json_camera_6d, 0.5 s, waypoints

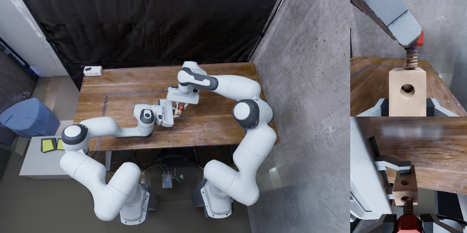R 38 -60 1172, -19 92 34, 97 12 22, 25. L 15 -23 1230, 97 6 25, 8 86 -51, 29. Camera 1221, 0 -46 -89
{"right": {"position": [0.038, -0.060, 1.172], "rotation": [-0.168, -0.372, 0.913, 0.968, 0.116, 0.225], "gripper": 0.025}, "left": {"position": [0.015, -0.023, 1.230], "rotation": [0.247, -0.515, -0.821, 0.085, 0.855, -0.511], "gripper": 0.029}}

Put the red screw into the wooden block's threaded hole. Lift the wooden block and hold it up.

{"right": {"position": [0.033, -0.060, 1.179], "rotation": [-0.170, -0.378, 0.910, 0.967, 0.116, 0.229], "gripper": 0.014}, "left": {"position": [0.015, -0.023, 1.229], "rotation": [0.248, -0.515, -0.821, 0.085, 0.856, -0.511], "gripper": 0.019}}
